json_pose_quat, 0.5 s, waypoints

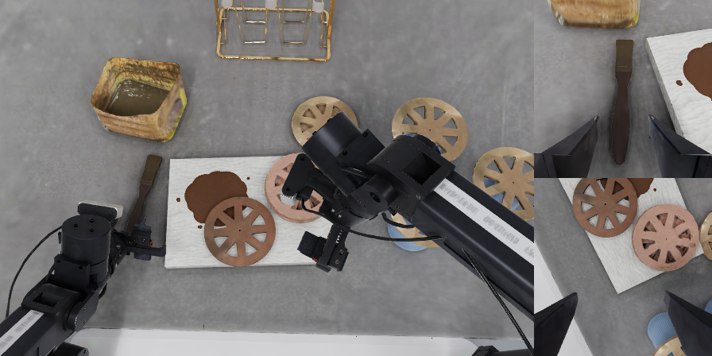R 220 -73 179, 10 21 -97, 92 -39 1, 80. L 255 249 39, 72 -10 -68, -14 -99 -1, 45. Camera 3 2 856, 38 2 -93, 2 -100 -1
{"right": {"position": [0.220, -0.073, 0.179], "rotation": [0.062, -0.828, -0.549, -0.099], "gripper": 0.080}, "left": {"position": [0.255, 0.249, 0.039], "rotation": [0.025, 0.915, -0.066, 0.398], "gripper": 0.045}}

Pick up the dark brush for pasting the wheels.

{"right": {"position": [0.219, -0.074, 0.178], "rotation": [0.064, -0.829, -0.548, -0.096]}, "left": {"position": [0.263, 0.252, 0.006], "rotation": [0.035, 0.912, -0.085, 0.401]}}
